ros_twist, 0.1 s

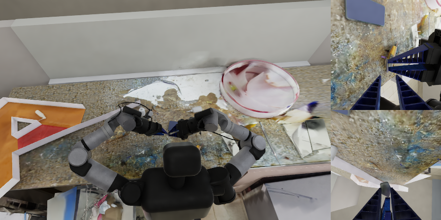R 323 -8 171, 12 71 -69, -98 -2 -18, 17. L 318 29 195, 9 -70 -71, -11 -71 69, 28. Camera -183 46 1166, 57 -3 -82, -8 -100 -2

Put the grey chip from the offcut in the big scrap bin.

right_twist: {linear: {x: 0.002, y: -0.001, z: 0.003}, angular: {x: 0.00, y: 0.00, z: 0.00}}
right_gripper: {position: 0.000}
left_twist: {linear: {x: -0.004, y: -0.007, z: -0.014}, angular: {x: 0.00, y: 0.00, z: 0.00}}
left_gripper: {position: 0.026}
